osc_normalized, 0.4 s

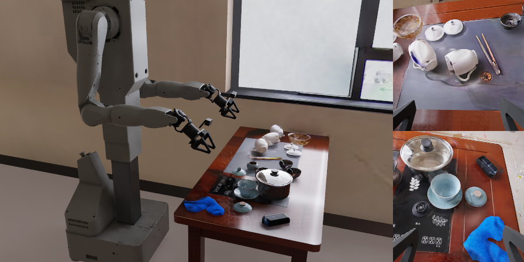R 600 -278 233, 80 -7 -60, 1 -99 12, 89. L 603 285 231, 78 7 -62, -2 -99 -15, 89. Base. Camera 1002 -1795 892, -28 90 -34, 96 30 0

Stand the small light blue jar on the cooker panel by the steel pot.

[0.000, 0.000, 0.000, 0.000, 0.000, 0.000, -0.99, 0.000, 0.000, 0.000, 0.000, 0.000, 0.000, -0.98, 0.127, 0.017, 0.000]
